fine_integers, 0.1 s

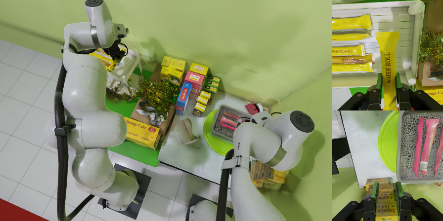R 372 -280 325, 0 0 -100, 100 -5 0, 35. L 587 489 326, -1 2 -100, -10 -100 -2, 25. Camera 107 26 1134, 33 12 -93, 34 -94 0
37162,-27959,32503,-22736,-21634,54,3538,58675,48904,32587,-31168,1506,105,2531

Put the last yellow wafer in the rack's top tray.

37163,-27935,32507,-22748,-21640,63,3524,61368,47901,29681,-31412,1543,-56,2487
